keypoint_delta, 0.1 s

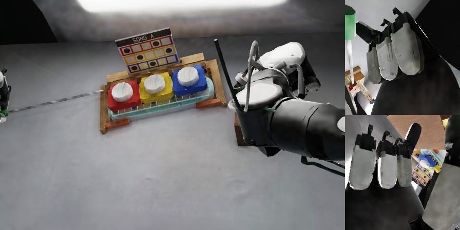R 66 597 434, -26 97 4, -14 0 -99, 39, tips 38 107 70, 42 41 77, 22 76 5, 36 77 -8, 48 76 -26. L -564 672 603, 42 91 1, -3 1 100, 14, tips 37 -87 63, 37 -44 65, 23 -70 6, 37 -68 -8, 51 -65 -21. Camera 719, -18 77 61, 98 22 0

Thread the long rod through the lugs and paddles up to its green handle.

R500500500501500506499500494t500499500i500500500l500500500 L502501500502500492502500507t500500500i500500500
